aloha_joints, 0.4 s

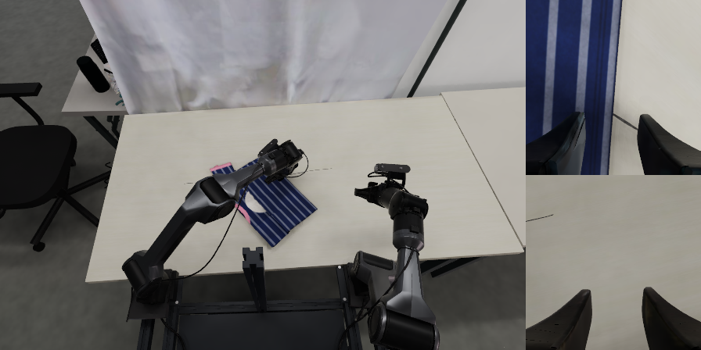R joints -19 45 -32 8 45 -13, 208 -358 176, 59 -11 -80, -19 -98 -1, 36. L joints -52 147 -126 17 66 -98, 371 -93 47, 32 2 -95, 60 -78 19, 40. Camera -175 -18 939, 51 0 -86, -4 -100 -2
[-0.915, 2.559, -2.195, 0.290, 1.146, -1.711, 0.40, -0.332, 0.793, -0.553, 0.148, 0.783, -0.233, 0.36]

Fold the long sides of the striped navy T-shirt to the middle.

[-0.916, 2.580, -2.177, 0.291, 1.101, -1.700, 0.40, -0.332, 0.793, -0.553, 0.148, 0.783, -0.233, 0.36]
